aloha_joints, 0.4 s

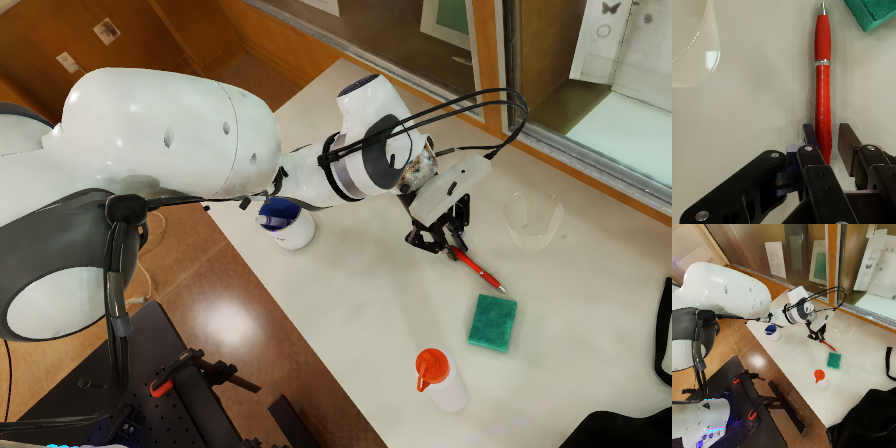R joints -11 60 10 -85 -49 132 -55, 666 -104 19, -5 -41 -91, -100 9 1, 22. Camera 411 -416 730, 18 60 -78, 69 -64 -34
[-0.198, 1.040, 0.183, -1.488, -0.847, 2.308, -0.956, 0.25]

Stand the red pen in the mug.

[-0.186, 1.041, 0.174, -1.487, -0.849, 2.311, -0.943, 0.00]
